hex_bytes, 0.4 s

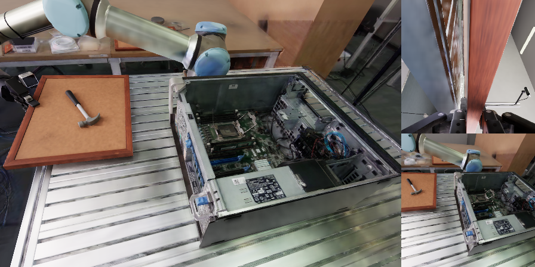R -467 476 506, 85 -1 -53, -1 -100 0, 17. Camera 508, 9 73 68, 99 -12 0

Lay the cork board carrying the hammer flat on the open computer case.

7FF7FB801800800800FFE
